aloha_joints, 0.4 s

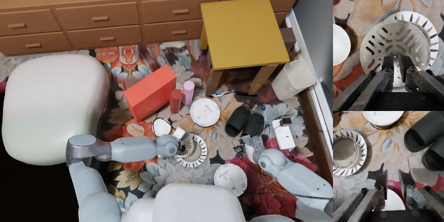R joints -33 17 -42 104 76 -27 9, 389 -289 176, 36 24 -90, 42 -91 -8, 20. L joints 12 -59 68 -94 -96 30 -41, 396 -8 125, 26 -26 -93, -55 -83 7, 10. Camera 70 58 1453, 36 2 -93, 8 -100 1
[0.214, -1.032, 1.179, -1.643, -1.683, 0.531, -0.714, 0.10, -0.582, 0.300, -0.741, 1.820, 1.331, -0.469, 0.159, 0.20]

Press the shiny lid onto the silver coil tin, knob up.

[0.178, -1.086, 1.266, -1.610, -1.717, 0.494, -0.759, 0.00, -0.546, 0.298, -0.789, 1.834, 1.316, -0.475, 0.216, 0.20]
